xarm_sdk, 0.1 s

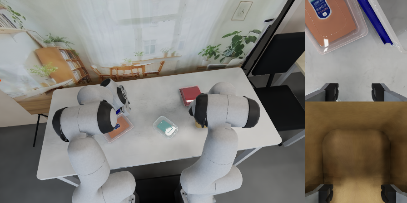R 411 -384 72, -3 0 -100, 99 -14 -3, 59. L 548 139 125, 0 -34 -94, 99 11 -3, 41. Camera -131 20 1182, 55 -4 -83, -10 -99 -2
right.set_servo_cartesian([410.6, -384.5, 72.3, -178.5, 0.1, 81.7])
right.set_gripper_position(647)
left.set_servo_cartesian([547.7, 139.1, 124.8, -177.9, 19.9, 96.9])
left.set_gripper_position(445)

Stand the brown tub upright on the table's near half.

right.set_servo_cartesian([408.3, -385.3, 52.4, -179.9, -0.2, 82.8])
right.set_gripper_position(714)
left.set_servo_cartesian([547.7, 139.2, 124.9, -177.9, 19.8, 96.9])
left.set_gripper_position(455)
